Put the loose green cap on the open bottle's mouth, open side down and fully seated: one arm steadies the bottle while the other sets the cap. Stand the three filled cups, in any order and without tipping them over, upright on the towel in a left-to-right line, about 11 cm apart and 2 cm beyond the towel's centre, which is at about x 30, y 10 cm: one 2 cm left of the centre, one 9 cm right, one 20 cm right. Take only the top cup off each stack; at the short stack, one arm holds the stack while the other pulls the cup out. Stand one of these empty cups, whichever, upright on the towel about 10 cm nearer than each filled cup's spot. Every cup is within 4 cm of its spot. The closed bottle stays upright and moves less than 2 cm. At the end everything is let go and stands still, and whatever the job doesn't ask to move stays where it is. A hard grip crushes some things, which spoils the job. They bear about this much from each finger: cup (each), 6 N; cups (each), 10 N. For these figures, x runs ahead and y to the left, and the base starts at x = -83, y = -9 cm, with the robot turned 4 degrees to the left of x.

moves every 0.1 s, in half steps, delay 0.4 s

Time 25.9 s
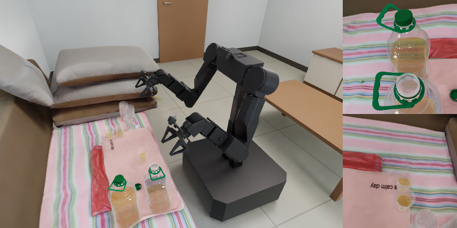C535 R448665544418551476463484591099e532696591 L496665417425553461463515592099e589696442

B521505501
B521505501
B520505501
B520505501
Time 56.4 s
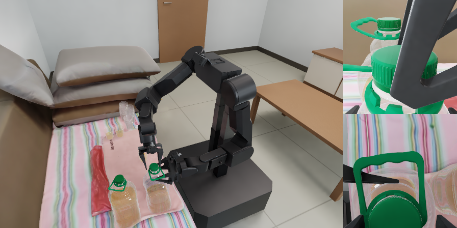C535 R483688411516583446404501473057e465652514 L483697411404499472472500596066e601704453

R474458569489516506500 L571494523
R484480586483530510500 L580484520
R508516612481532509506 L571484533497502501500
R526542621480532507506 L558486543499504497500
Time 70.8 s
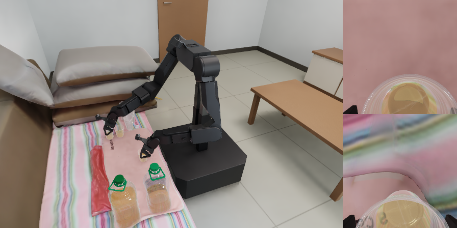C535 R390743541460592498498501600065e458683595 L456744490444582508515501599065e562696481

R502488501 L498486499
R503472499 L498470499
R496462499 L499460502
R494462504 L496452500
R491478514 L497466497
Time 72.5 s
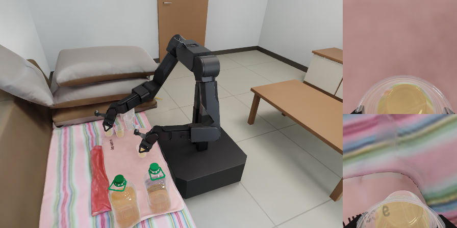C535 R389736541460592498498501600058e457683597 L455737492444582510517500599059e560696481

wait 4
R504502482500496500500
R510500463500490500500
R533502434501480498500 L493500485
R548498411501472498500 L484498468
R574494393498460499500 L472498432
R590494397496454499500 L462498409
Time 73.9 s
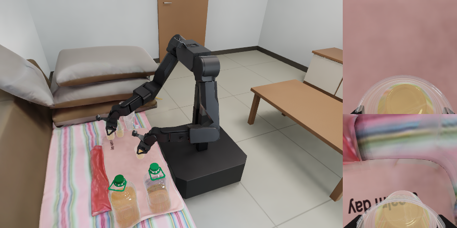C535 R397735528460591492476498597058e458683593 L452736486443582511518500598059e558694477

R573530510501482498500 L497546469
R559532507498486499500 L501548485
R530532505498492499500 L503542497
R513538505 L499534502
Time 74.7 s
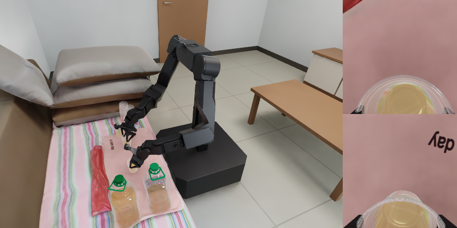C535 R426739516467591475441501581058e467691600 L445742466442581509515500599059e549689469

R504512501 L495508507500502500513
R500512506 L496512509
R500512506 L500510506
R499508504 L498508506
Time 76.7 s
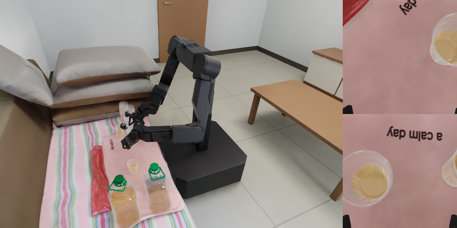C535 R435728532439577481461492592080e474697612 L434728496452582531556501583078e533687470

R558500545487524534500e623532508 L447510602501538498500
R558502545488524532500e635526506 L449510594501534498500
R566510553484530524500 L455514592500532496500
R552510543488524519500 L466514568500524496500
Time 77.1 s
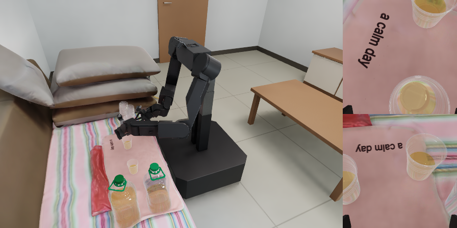C535 R441726544417554489482491598080e489703617 L423728518463582544578501563078e514683475

R533504536491520518500e607502493 L476512547500516496500
R518500513493512508500e578500487 L492514514497508497500
R520512503494510493500 L501514498
R505498493 L503510497
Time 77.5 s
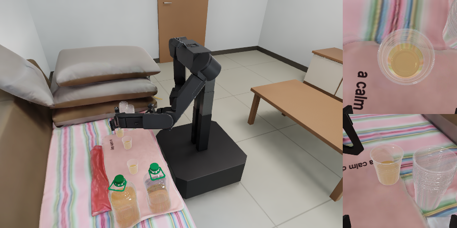C535 R450725554405532499498496600080e509707620 L415728535474581552590502543078e496677483

R500496494 L502506501
R501496492 L502504501
R501496492 L502504501
R501496492
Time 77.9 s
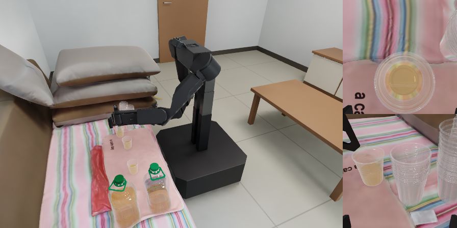C535 R455726560403524507507498600080e523707621 L411729542479582553594501535078e487672488

R500498496
hold
hold
hold
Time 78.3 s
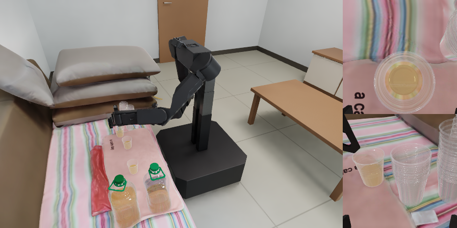C535 R454726560403524507507499600080e523707620 L411729542479582553594501535078e487672488

hold
L497518509
L493534519
L496548528
L489546534
L488540527
L490538520
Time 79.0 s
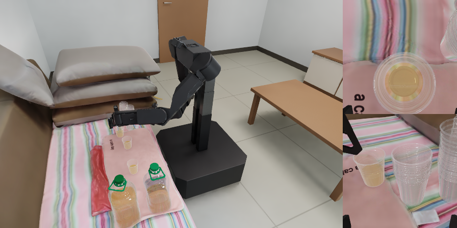C535 R454726559403524508508499600080e523707619 L411730542479582554594501535078e487672489

L491532512
L495526509
L494514504
L496504500
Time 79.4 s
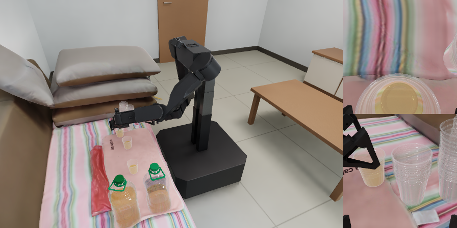C535 R454726559403524508508499600080e523707619 L410739549480581555594501534078e482670496

L495500496498498499478
L495498496500500500478
L494498500502500501488
L494498498
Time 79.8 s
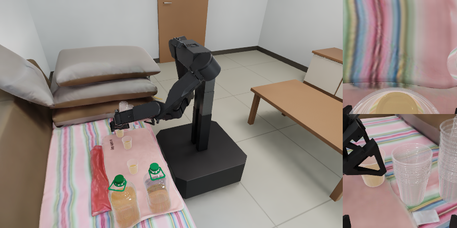C535 R454726559403525508508499600080e523707619 L409743551480582554594500534078e479668500

L497498503
L497498507
L498484506
L499466504
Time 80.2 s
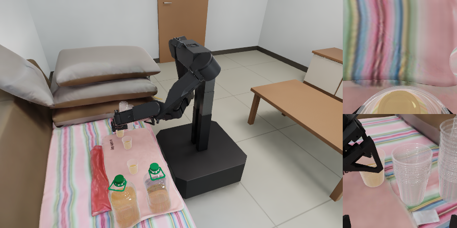C535 R454726559403525508508499600080e523707619 L409744550480582554594500535057e479668501

L497456503506498502500
L497462490
L507494475
L510510474
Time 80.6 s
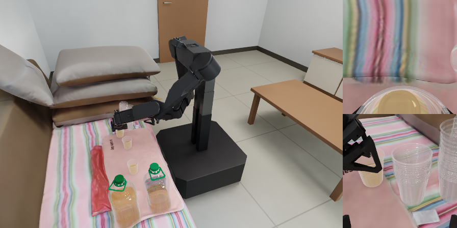C535 R454726559403525508508499600080e523707619 L409742551481584552594500534057e479668500

L508514479
L506512483
L507512481
L507512481
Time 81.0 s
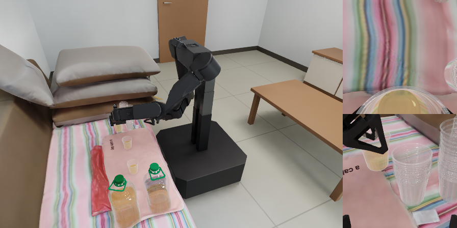C535 R454726559403525508508499600080e523707619 L407734553480582553594501534057e480669499

L506510483
L502508488
hold
hold
hold
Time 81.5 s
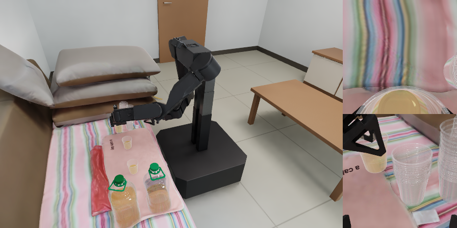C535 R454726559403525508508499600080e523707619 L408735552480582553594500535057e481669498

L489500483500494500500
L480500467500486500500
L469500433500472500500
L468504403498464499500
Re518500498 L479504390498458499500
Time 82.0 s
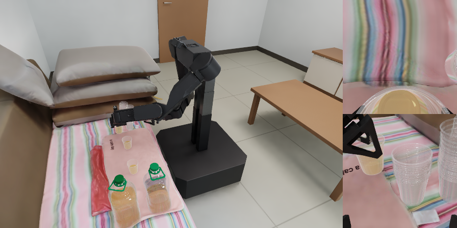C535 R454726559403525508508499600080e523707619 L408735551480582553594500535057e482669497

Re520500497 L491504398498458499500
R505506504 L508504422502458501500
R511510504 L512500434502454501500
R510510502 L519494437502452505500
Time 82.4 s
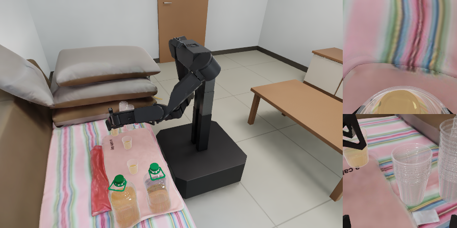C535 R454725559403524507507499600080e523707619 L402734538469582548585500553057e484671493

R504508501 L525492433502452505500
R502504501 L533492433500454504500
L533492435500452504500
L535492445500454504500
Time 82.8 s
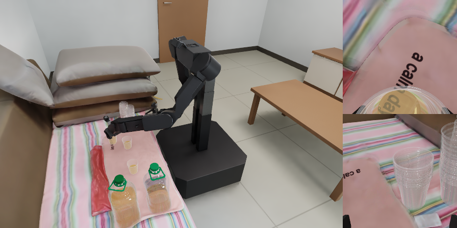C535 R454725559403524508508500600080e524707618 L403736520456583534561500579057e497680487

L537494452499454504500
L550498450497460503500
L561500457499466504500
L578506463497468503500
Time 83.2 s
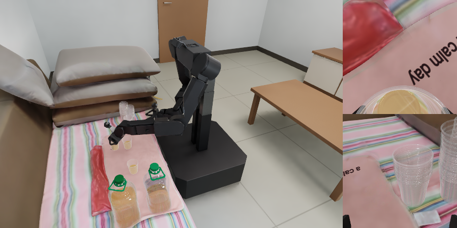C535 R454725559403525508508500600080e525707619 L409736506446583517529499596057e512690487

Re511502500 L591508468497468501500
Re511502500 L577512484497476501500
R502504501 L553514490497482503500
R501500496 L524520494497490501500
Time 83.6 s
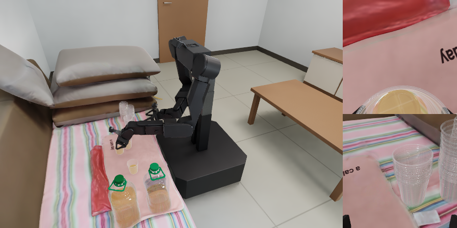C535 R454725559403525508508500600080e525707619 L420736496443582500499499600057e525697490

R500500496 L505524498
R500500496 L499528504
L501532503
L499522502
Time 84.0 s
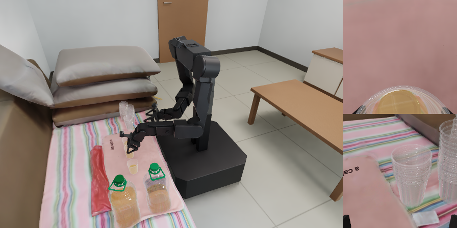C535 R454726559403524508508499600080e526707619 L434741493445583491483500598057e539702494

L499512504
L498506506500502500522
L496504505500502500522
L499504504500500500514
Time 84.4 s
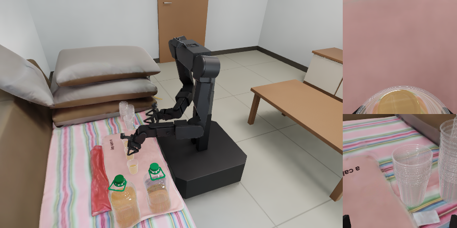C535 R454725559403524508508500600080e527707619 L434743491444582489481500598057e540702495

L498504506
L499504504
L499504504
L499504504
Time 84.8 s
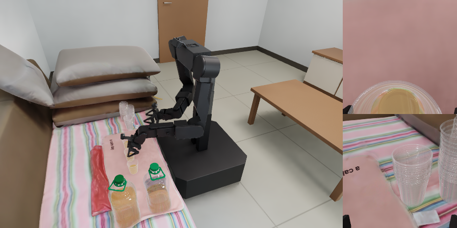C535 R454726559403524508508500600080e527707619 L434744492444582489482500598077e540702495

L507482505
L514462507
L515438516499504504500
L516428519498506506500
L504442536500526506500
L495458547500546506500
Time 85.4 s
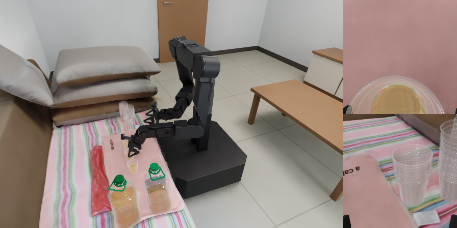C535 R454725559403524508508500600080e527707619 L436743492445583490482500598079e540702495

R480500508500500500492 L488474555499548504500
R460498515500500500492 L477472556498546506500
R429504531501502503496 L473472562502550505500
R402504540502504507500 L479482545499550504500
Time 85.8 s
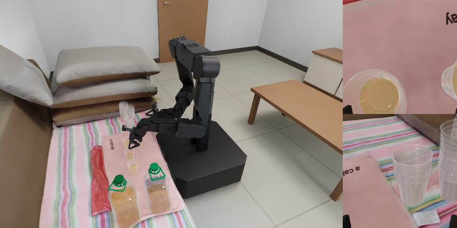C535 R454725559403524508508500600080e526707619 L437733500443582498494498600079e542702494

R412514546504504506500 L485492529496548500500
R439522537505502504500 L488494532498548499500
R473522522 L481490544499550502500
R484514520506500502500 L481490546499550502500
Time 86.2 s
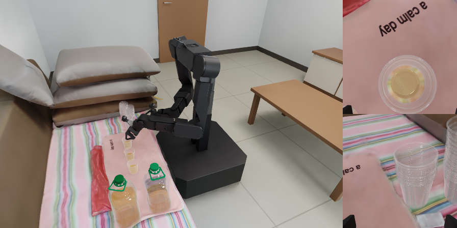C535 R451727559404528507507501600072e524707618 L434728514443580519526496597079e538699489

R486504514 L481492546498550499500
R486506516 L480492548498548499500
R487506517e475502514 L478492554500548500500
R487506517e473502515 L477492566504550501500
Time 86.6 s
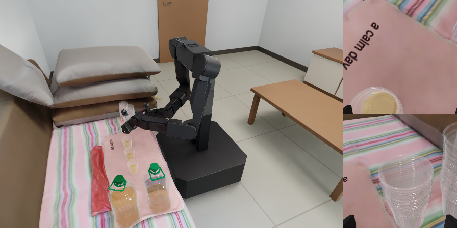C535 R440729563404526508509502600072e518707621 L430724527453578541563497577079e526693482

R489500507505498504500 L476492570504552501500
R500502496 L476496564502550501500
R505504493 L472502562498548499500
R501502496 L474504569499548497500
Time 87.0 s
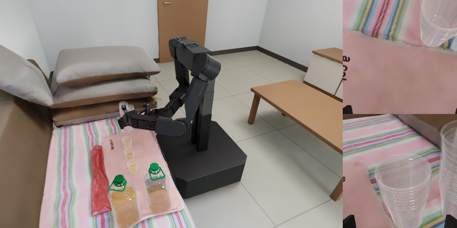C535 R438729565404526509509501600072e517707621 L427722537469578555587499549079e511685479

L476504564501542498500
L480502552501536498500
L490508520496520499500
L496508500494504498500
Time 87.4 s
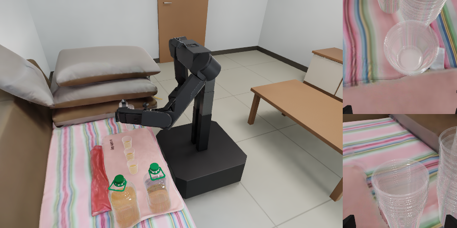C535 R438729565403525508509500600072e515707623 L423720551491576565599501513079e492674486

L501502496
L503504497e498496495
L503504499e498496495
L503510491
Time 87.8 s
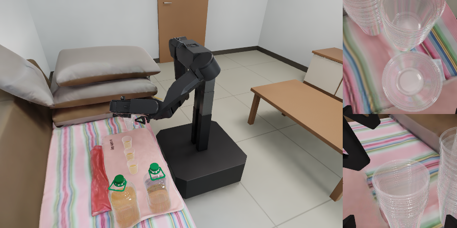C535 R438729565403525509509500600072e515707623 L420720560504576565600502492079e477662495

L499504491
L498502493
L500502494
L500502494
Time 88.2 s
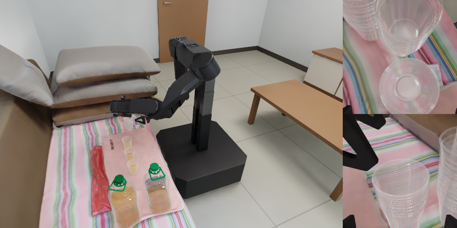C535 R438729565403525509509500600072e515707623 L421720561505575566600500491079e477661495

L500502496
hold
hold
hold
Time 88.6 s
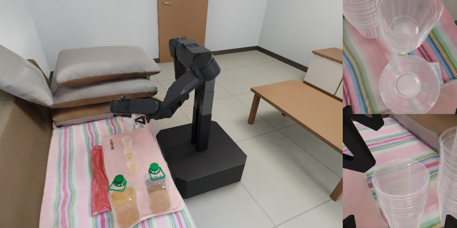C535 R438729565403525509509500600072e515707623 L421720561505575565600500492079e477661495

hold
R492522504500500511500
R483542504501500520500
R476572519507506522500
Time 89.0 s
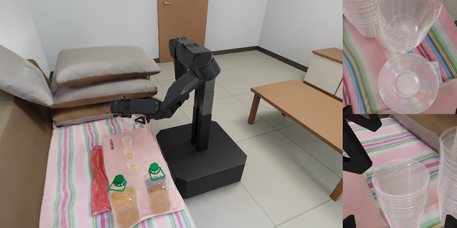C535 R438729565403525509509500600072e515707622 L421720560505575566600500492079e477661495

R476580512504506523500
R473566505505504510500
R468548505504504501500
R464524504
R463518501e458500493
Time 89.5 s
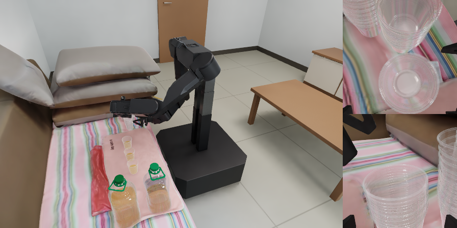C535 R433733567401508507507501600072e516707622 L421720560505575565600500492079e477661495

R466512500e456500497
R464502493
R478506507
R494512511
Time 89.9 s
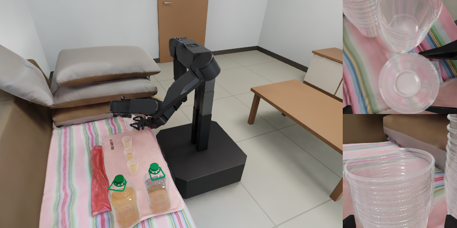C535 R426742569400502510510500600072e511707617 L421720560505575565600500492079e477661495

R504512508501500496484
R504510508501500498484
R504508508502500501492
R504508508503500499495
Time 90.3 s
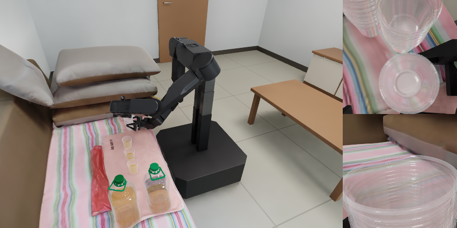C535 R421742567400501509509501600072e504707616 L421720560505575565600500492079e477661495

R504510506501500498495
R502506505500500500495
R501504503500500500505
R501504503
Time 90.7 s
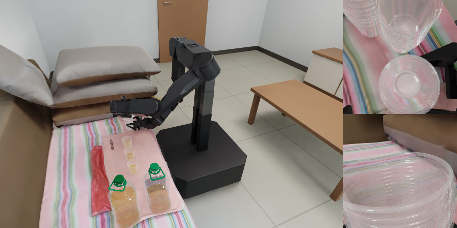C535 R420742567400502509509501600062e504707616 L421720560505575565600500492079e477661495

R502504501
R502504501
R502504501
R502504501
R502504501
R502504501
R502504501
R502504501
R502504501
R502504501
R502504501
R502504501 L505518510511500498500
R501504503 L510534519520500497500
L515552518508500495500
L512552530
L512538543
L515530546
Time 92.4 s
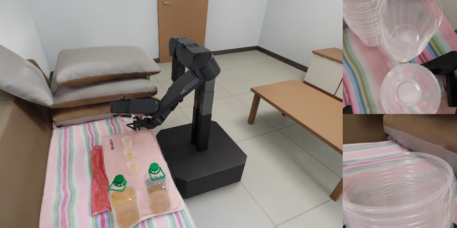C535 R420742568400501509509501600062e504707617 L421720562505570571600501492079e476661495

L514522526
L511520511
L510514508499500497483
L510514508498500499483
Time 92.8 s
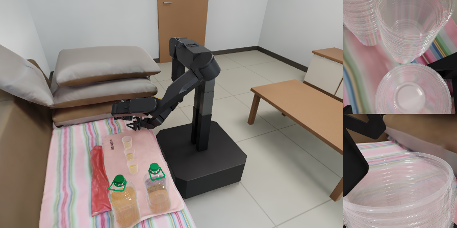C535 R420742568400501509509501600062e504707617 L421727565505569572600501493079e475661499

L510508514503502499491e499500504
L507506511e497498503
L504506501
hold
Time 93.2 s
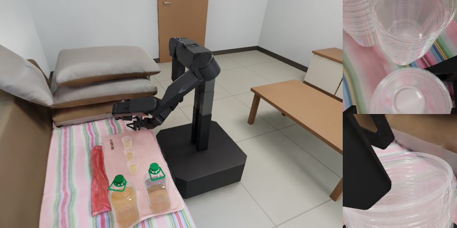C535 R420742568400501509509501600062e504707617 L421729566505570571600500492066e475661500

hold
hold
hold
hold
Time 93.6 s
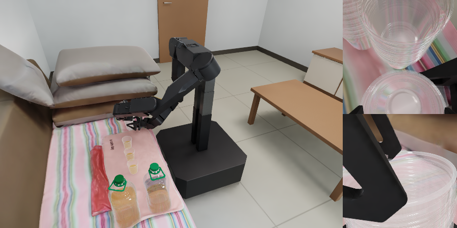C535 R420742568400501509509500600061e504707617 L423730567506569572600500492061e475661501

hold
hold
hold
hold
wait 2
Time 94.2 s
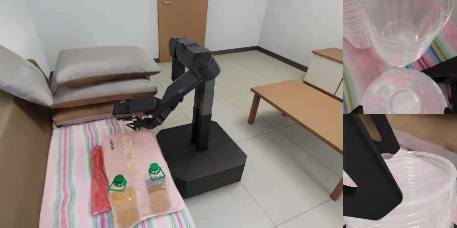C535 R420742568400501509509500600061e505707617 L423730567506570571600500492061e474661501

hold
hold
L500502500500500500495
L500504500500500500495
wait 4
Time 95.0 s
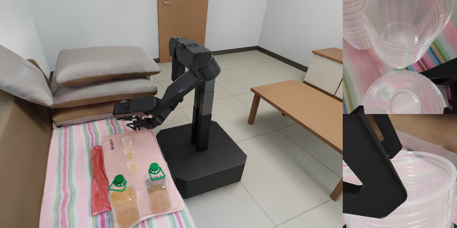C535 R420742568400501509509500600061e505707617 L423730567506569572600500492059e474661501

L501492498
L500480496
L499472497
L498468495
L496478492
L498492489
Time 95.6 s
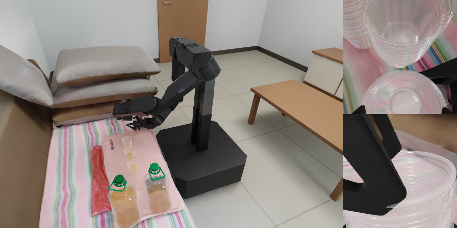C535 R420742568400501509509501600061e505707617 L422730567506570571600499492058e474661501

L499500487
L499500487
L499502487
L499502487
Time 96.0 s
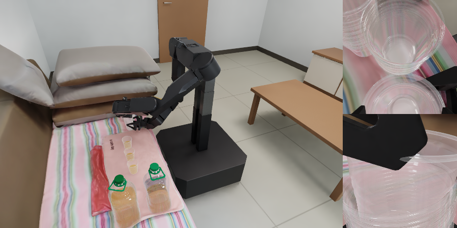C535 R420742568400501509509500600061e505707617 L423725569507570571600500491058e475661500

L499504485
L500506489
L500506494
L501504496
L501504498
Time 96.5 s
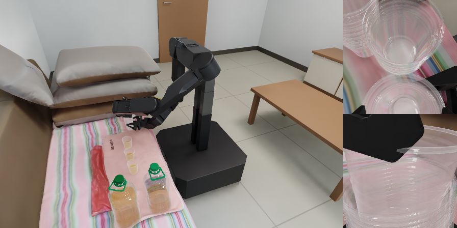C535 R420742568400501509509500600061e505707617 L422724568506570572600500491058e475661499

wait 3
L501484498
L500464496
L498440495
L497428497
R499502497500500500514 L509438476501488503500e534514444
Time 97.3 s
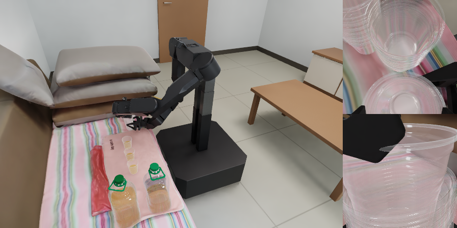C535 R420742568400501509509500600061e505707617 L422724567506570571600500492058e476661498

R499502497500500500512 L521458455501478503500e557528421
R518500496500500500509e500502506 L550502412493474502500
R536496494e512504509 L561514410500464496500
R553490490 L567516416498466499500
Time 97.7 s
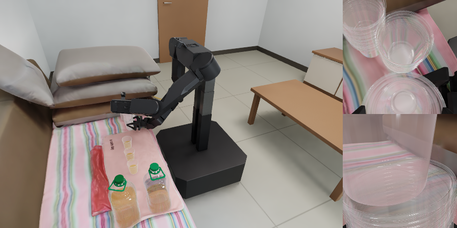C535 R420742568400501509509500600063e505707617 L421711566504569572600499495058e479663492

R555484495 L560510424501466503500
R554472499498496499507 L557516427501464503500
R552462502499492497507 L560524426500462500500
R551432519499484497510 L558532424498462499500
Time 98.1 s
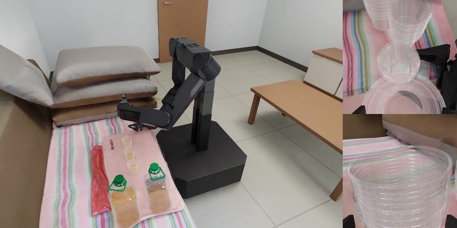C535 R425743568401503510510500600073e506707618 L428710548488572569598498519058e495669475

R548414537500480496506 L555534420497464501500
R549394542495474496500 L553534420497464501500
R549388535495470492500 L555534416496462499500
R551384530495468492500 L554534418496462499500
